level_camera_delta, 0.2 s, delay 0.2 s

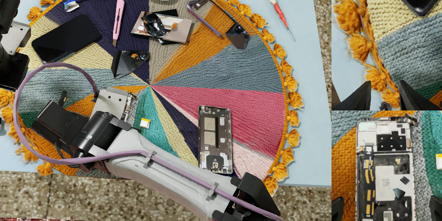R -8 829 310, 12 85 51, 98 0 -22, 89. L -206 798 400, 3 98 18, 97 1 -22, 29. Camera 861, 13 91 40, 99 -14 0

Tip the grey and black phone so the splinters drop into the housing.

R500523501498500499501 L500500500500500500499
